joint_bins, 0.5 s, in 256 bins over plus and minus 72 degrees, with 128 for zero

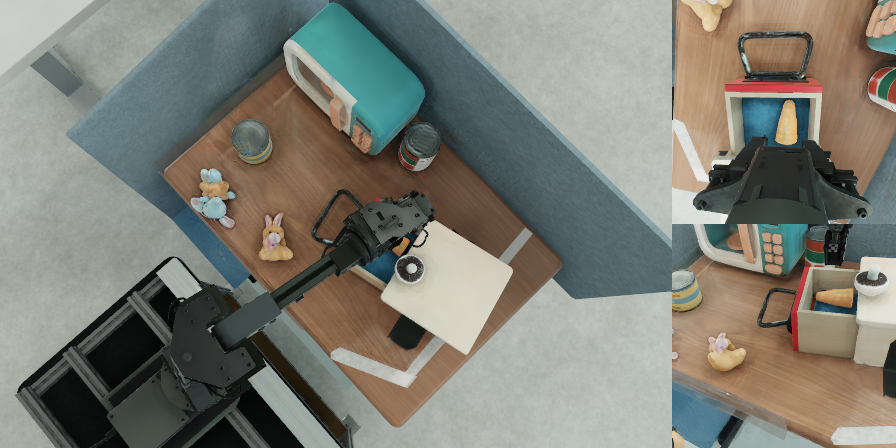R joints -6 17 -4 4 77 -114, 359 -33 144, -3 1 -100, 96 28 -3, 33. Camera 213 -75 947, 11 13 -99, 76 -65 0

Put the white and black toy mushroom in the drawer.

123 125 125 128 134 124 160
